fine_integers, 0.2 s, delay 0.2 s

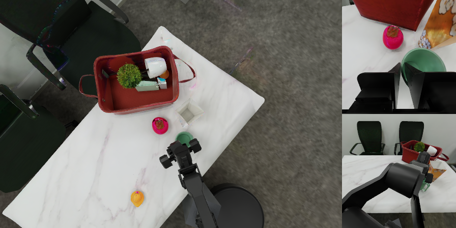R 246 -280 97, 42 -43 -80, -67 -74 5, 6. Camera 276 -297 1126, 4 -11 -99, -94 -34 0
24592,-28029,9663,25796,-9629,8234,629

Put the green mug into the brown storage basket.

25633,-27329,13295,25880,-9203,7830,0
